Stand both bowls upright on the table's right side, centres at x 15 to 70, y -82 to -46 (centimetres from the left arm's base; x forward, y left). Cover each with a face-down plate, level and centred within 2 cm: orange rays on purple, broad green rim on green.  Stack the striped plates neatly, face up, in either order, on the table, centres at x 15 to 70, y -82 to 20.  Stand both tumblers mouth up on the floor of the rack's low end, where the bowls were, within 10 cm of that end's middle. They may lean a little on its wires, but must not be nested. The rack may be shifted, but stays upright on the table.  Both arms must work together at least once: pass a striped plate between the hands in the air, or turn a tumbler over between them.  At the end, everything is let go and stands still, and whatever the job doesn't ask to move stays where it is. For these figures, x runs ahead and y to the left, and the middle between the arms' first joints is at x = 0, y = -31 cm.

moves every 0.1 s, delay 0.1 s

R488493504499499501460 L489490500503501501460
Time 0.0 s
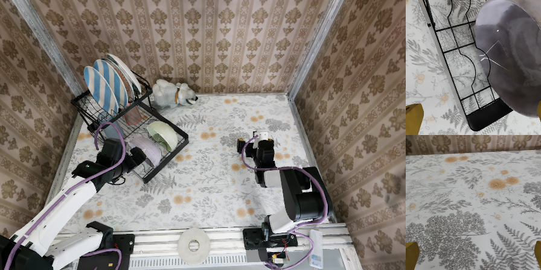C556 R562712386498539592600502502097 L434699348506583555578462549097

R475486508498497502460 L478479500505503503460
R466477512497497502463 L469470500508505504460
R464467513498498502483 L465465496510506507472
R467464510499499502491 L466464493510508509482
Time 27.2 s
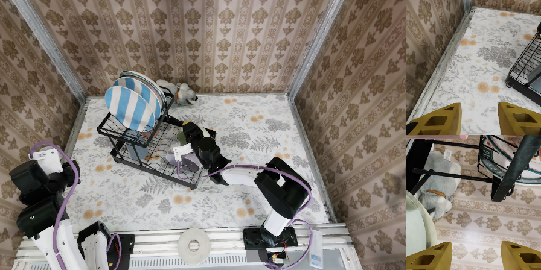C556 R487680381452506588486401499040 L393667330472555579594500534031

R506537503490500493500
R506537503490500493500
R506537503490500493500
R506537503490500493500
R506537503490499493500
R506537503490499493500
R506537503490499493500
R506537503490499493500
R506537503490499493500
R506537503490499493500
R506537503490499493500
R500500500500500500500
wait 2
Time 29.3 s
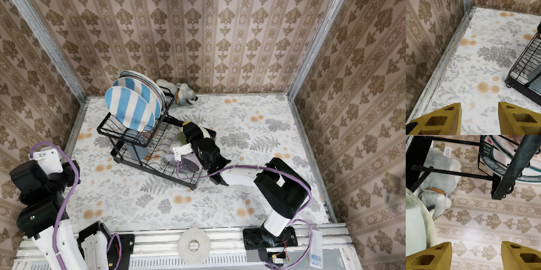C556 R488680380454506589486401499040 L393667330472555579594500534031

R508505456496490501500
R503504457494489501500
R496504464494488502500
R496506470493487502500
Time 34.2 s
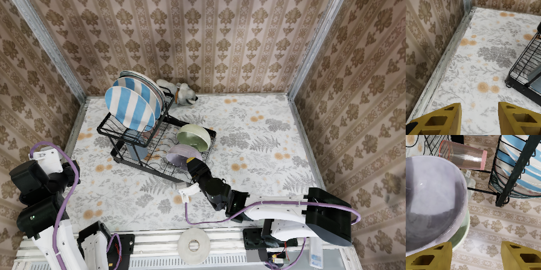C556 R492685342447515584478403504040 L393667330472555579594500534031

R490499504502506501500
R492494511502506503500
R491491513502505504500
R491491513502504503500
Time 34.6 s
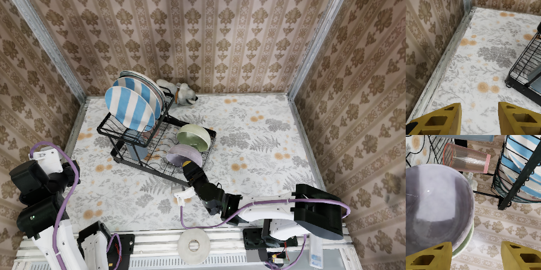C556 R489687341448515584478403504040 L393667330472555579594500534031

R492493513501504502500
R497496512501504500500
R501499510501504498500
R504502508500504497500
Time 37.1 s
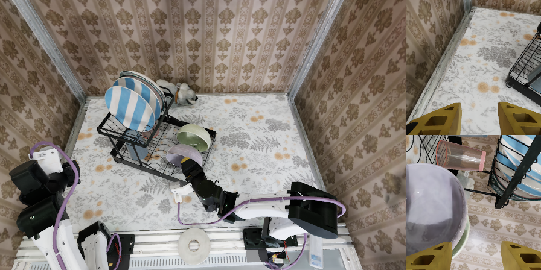C556 R488685343450513586480402503040 L393667330472555579594500534031

R484508529501502500500
R481506530502501501500
R483501521502499502500
R485498518502498502500
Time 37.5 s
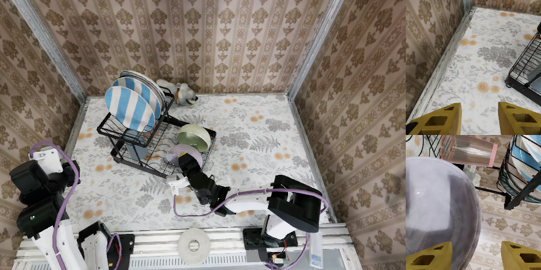C556 R485691352455516588476403505040 L393667330472555579594500534031

R486495517503498503500
R486496516502498503500
R487498515502498502500
R490497514502499502500
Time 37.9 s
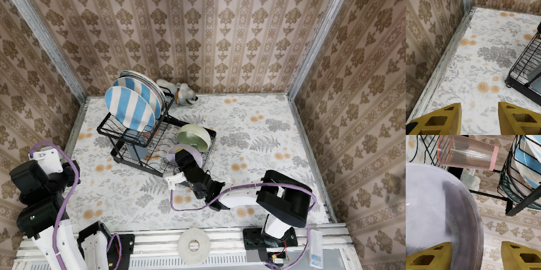C556 R482691356454515587476403504040 L393667330472555579594500534031

R491495514502499502500
R493495514502500502500
R494494514502500503500
R496494512502501503500
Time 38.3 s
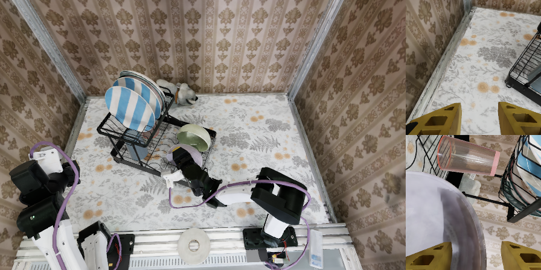C556 R479692359452516586476403504040 L393667330472555579594500534031

R499495508
R501496503501500502500
R501497503
R501497503
R501497503
R501497503
R501497503
R501496503
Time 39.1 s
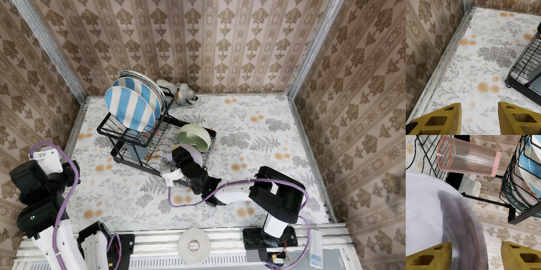C556 R479693360452516586476403505040 L393667330472555579594500534031

R501497503
R501497503
R502497502
R502497502
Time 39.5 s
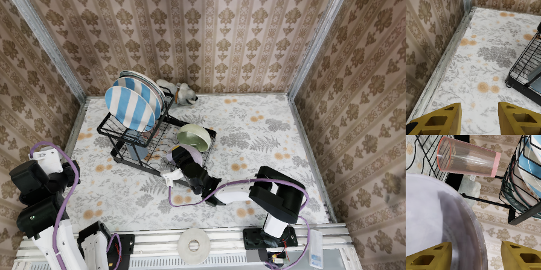C556 R478693360451516586476403505040 L393667330472555579594500534031

R502497502
R502497502
R502497503
R502497502
R501497502501502502461
R501497502501502502461
R502491503502502503482
R503495501503502495489
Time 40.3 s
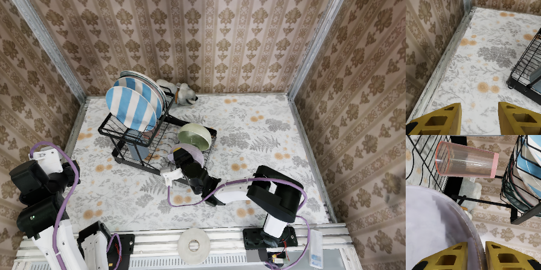C556 R478693360451515586483402507012 L393667330472555579594500534031

R501496500503500493490
R501496499503500493491
R501496499503500493491
R502496499506502492491
R504495498509504491491
R503496494512504489491
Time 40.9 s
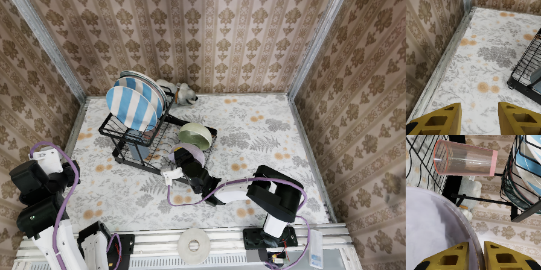C556 R479693361451514586484402507010 L393667330472555579594500534030

R501498489515504488491
R500498486517504488491
R500497484518504489491
R502493491517503492491
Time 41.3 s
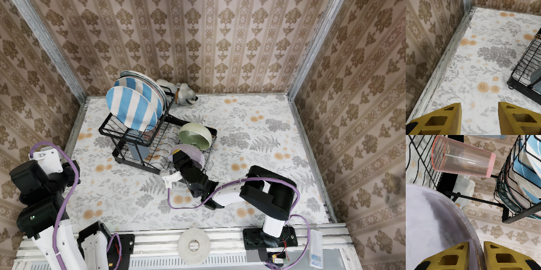C556 R478693358452508588476403496010 L393667330472555579594500534030

R502489496515502494492
R504485502513501497492
R504483504511501498492
R504479505509500499492
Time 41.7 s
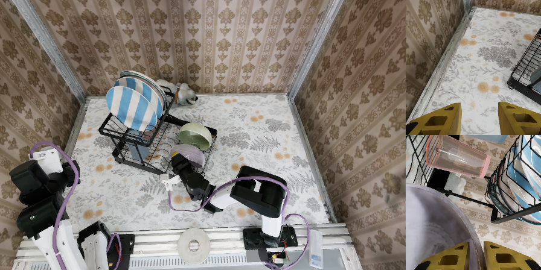C556 R477693358453500588471406485010 L393667330472555579594500534030

R501478503507499499492
R498474499506498501492
R497469498506498502492
R497460499506498504492
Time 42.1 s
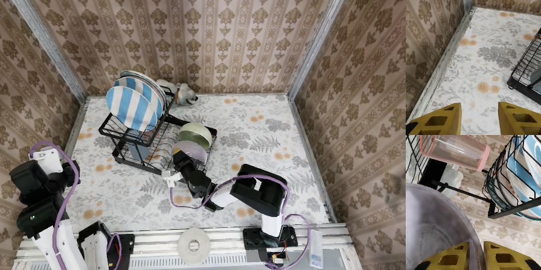C556 R479692360454498589468407482010 L393667330472555579594500534030

R496451500506498506492
R495443500505498508492
R494439499505498509492
R501434496503500511492
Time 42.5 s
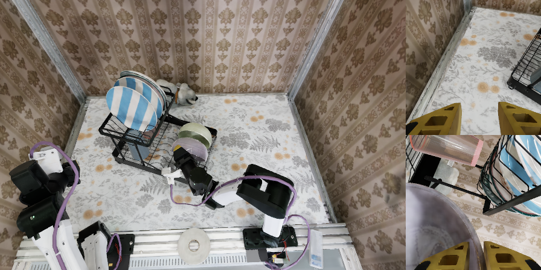C556 R480686361455497589470407482010 L393667330472555579594500534030

R509431495500503513492
R521438489496505514492
R530446484494506515492
R530459482493505513492
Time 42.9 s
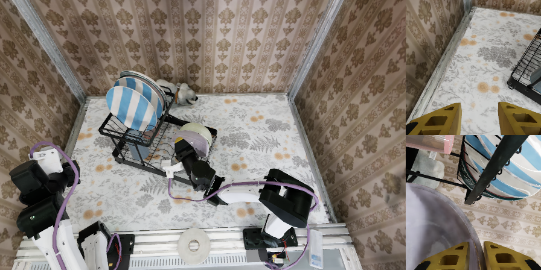C556 R483671361458495591478404484010 L393667330472555579594500534030

R533475481493505511492
R535490478492504510492
R539499476492504509492
R530499481494503507492
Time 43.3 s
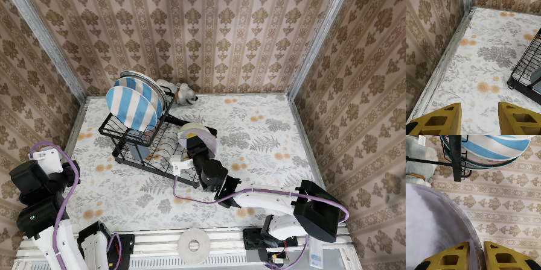C556 R495663357465496593489401492010 L393667330472555579594500534030

R530489485495503510492
R531481487495504513492
R535478487494504514492
R525472501491504516492
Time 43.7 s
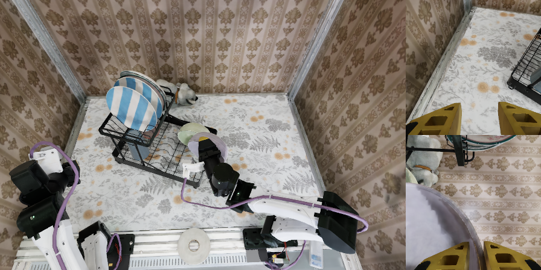C556 R504661353468499595498400498010 L393667330472555579594500534030

R513470516487503516492
R498463535486502517492
R487456543486501520492
R483464543487499519492
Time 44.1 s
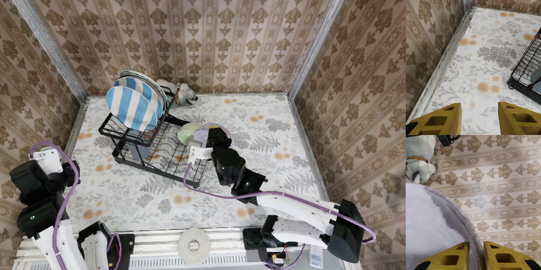C556 R511652362477506597513401509010 L393667330472555579594500534030

R485473538487498518492
R490479533488498517492
R492483519492498513492
R495483521493499514492
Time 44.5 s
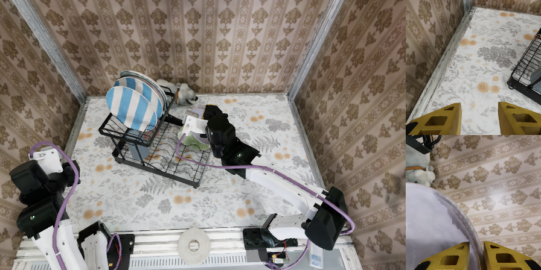C556 R508646377479516597527406521010 L393667330472555579594500534030

R498481525493500516492
R501478533493502518492
R504479536493503519492
R504483534493503520492
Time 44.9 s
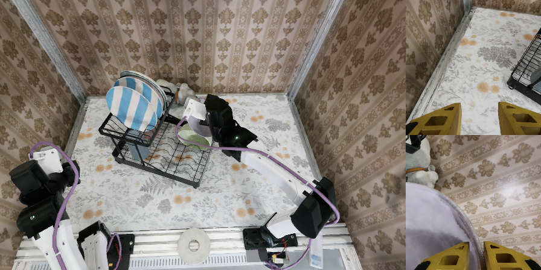C556 R509646388482524595538412529010 L393667330472555579594500534030

R502486531493502519492
R503491531492502519492
R504494531492503520492
R505494531493503520492
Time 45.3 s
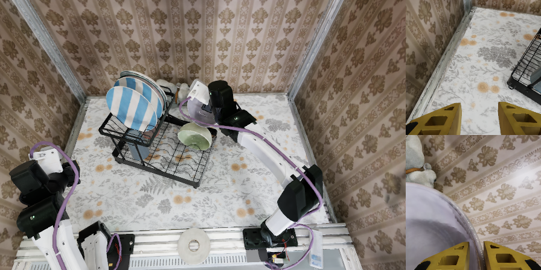C556 R513648401485532593551422535010 L393667330472555579594500534030

R506497530494504520492
R507500529494504520492
R507501529495504520492
R501495518498502516492
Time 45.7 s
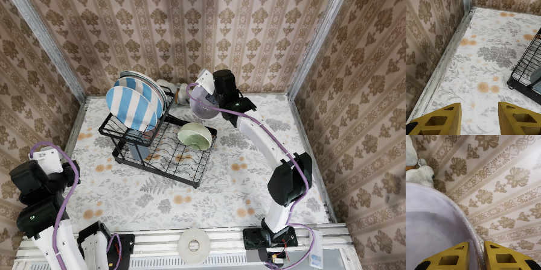C556 R518654413487541590564434539010 L393667330472555579594500534030

R501496517498502515492
R502497519498503516492
R505500525498504518492
R503496519500503515492
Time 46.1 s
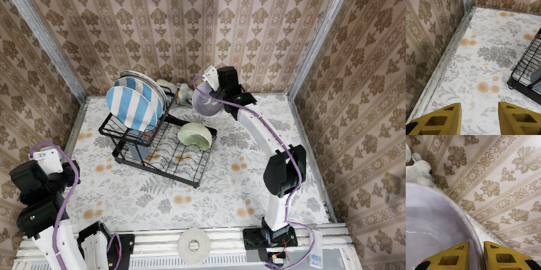C556 R522661421488546588573444540010 L393667330472555579594500534030

R506500518499503515492
R507501518499503515492
R508502522499504517492
R504497518500503515492
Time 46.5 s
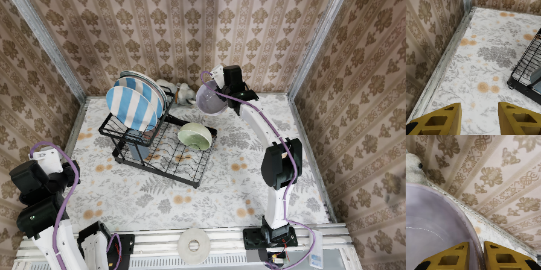C556 R528669428490551585580454537010 L393667330472555579594500534030

R505499518500504515492
R506500517500504516492
R508503520500504517492
R505498517501503515492
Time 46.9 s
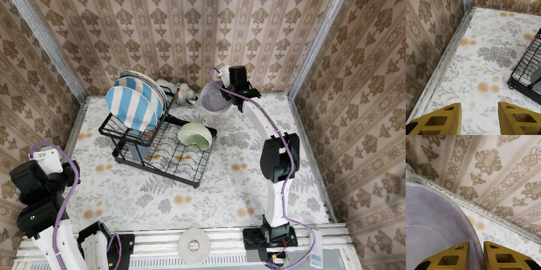C556 R535677433491555583587464534010 L393667330472555579594500534030

R507499517501504515492
R507499518501504516492
R509501521501505518492
R504496517502503515492
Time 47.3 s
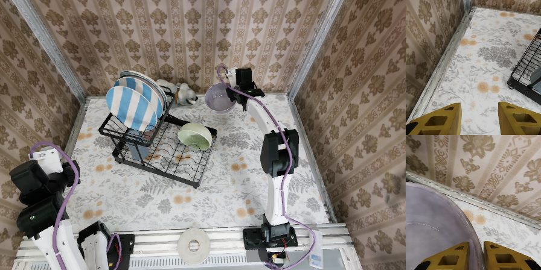C556 R542685438491560580592475529010 L393667330472555579594500534030

R507500516501504515492
R507501516501504516492
R510504519501505518492
R505499516502504515492
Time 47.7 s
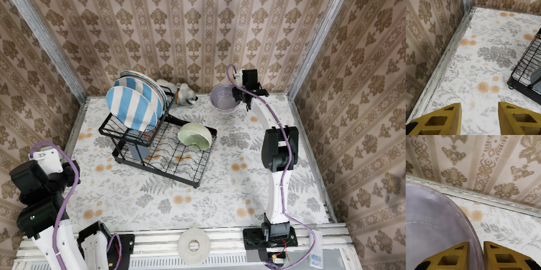C556 R549693442491563577596485523010 L393667330472555579594500534030

R506500518503504515492
R506500521505504515492
R506500525506504516492
R502505530507503514492
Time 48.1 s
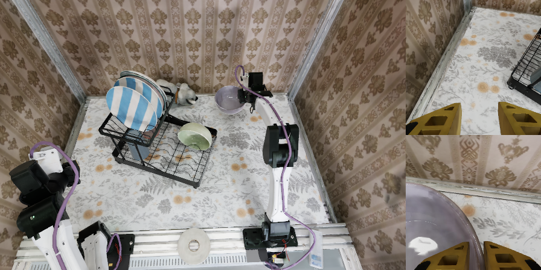C556 R556702445492566575599495515010 L393667330472555579594500534030

R497508534509501511492
R490500530510499509492
R484496524509497508492
R482491520509497507492
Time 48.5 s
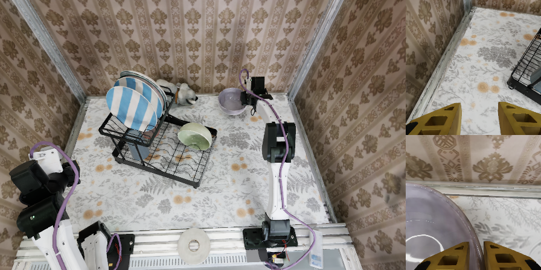C556 R561713451492567574600501510010 L393667330472555579594500534030

R483486517509497506492
R484486514508497506492
R484488511507497505492
R484492509506497505492
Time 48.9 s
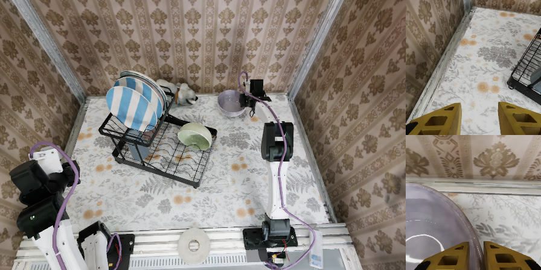C556 R561717453491567574599502510010 L393667330472555579594500534030

R484493508506497505492
R484496505503497505492
R484500502501497504492
R484503499499497503492
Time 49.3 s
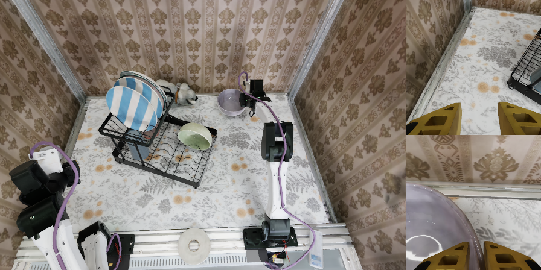C556 R560717453491565575599502510010 L393667330472555579594500534030

R485504497498497503492
R485506495497497502492
R484508494496497502492
R485508494496497502492
R485506495496497502492
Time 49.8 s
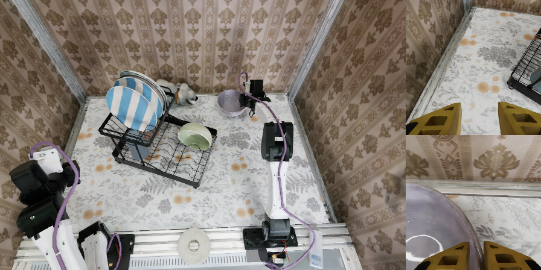C556 R560718453491566575599502510010 L393667330472555579594500534030

R485505496497497502492
R485504496497497502492
R485503497498497502492
R485503497498497502492
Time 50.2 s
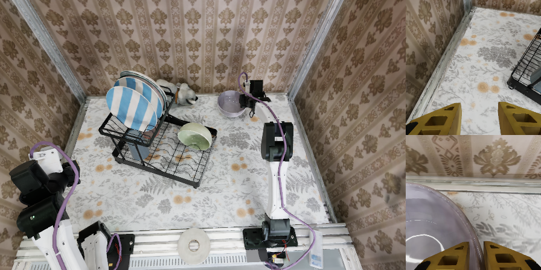C556 R560718452491567574599502510010 L393667330472555579594500534030

R484503498498497502492
R485503498498497502492
R485503498498497502492
R485503498498497502492
R485503498498497502492
R485503498498497502492
R487502498498497502492
R488502498499497502492
R489502498499497502492
R491502498
R492502498
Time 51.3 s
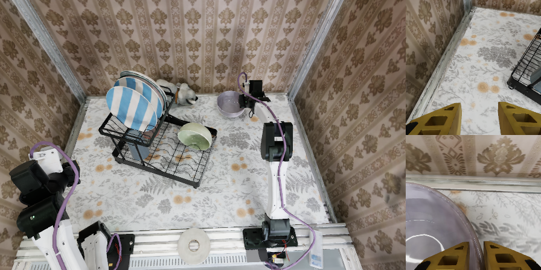C556 R559719452490567573599503511010 L393667330472555579594500534030

R493502499
R494502499
R493502499
R494501499
R494501499
R494502499
R494501499
R494501499
R494502499
R494502499
R498493494500500500532
R503484488500501499532
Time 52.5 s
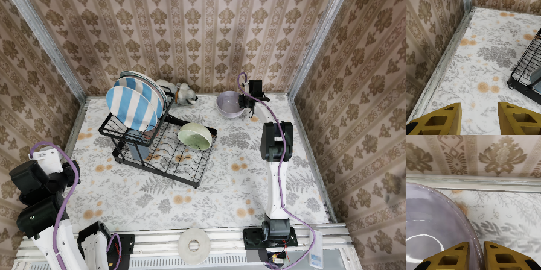C556 R559719452489567573599503511014 L393667330472555579594500534030

R504469478500501499523
R504453470
R499434461503499497500
R495428452503497494500
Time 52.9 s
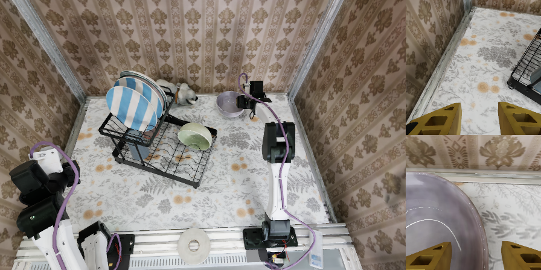C556 R559714447489568573599503511040 L393667330472555579594500534030

R484436453504493489500
R475448460505490483500
R465463467506487479500
R464474471506487477500
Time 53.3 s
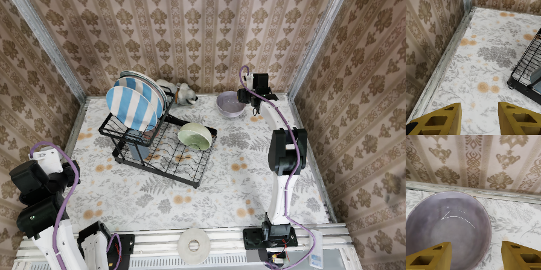C556 R554691437487560579598496519040 L393667330472555579594500534030

R469474472508487475500
R473468472510488475500
R475462470512488474500
R476458468513488475500
